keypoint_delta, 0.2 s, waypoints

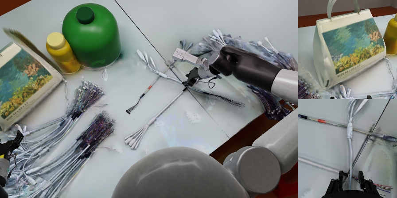R 169 1015 468, -35 91 19, 45 -2 89, 33. L -524 922 187, -27 58 77, 94 0 33, 69. Camera 1091, 0 94 35, 100 0 0

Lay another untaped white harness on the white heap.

R496513503497500495502500503
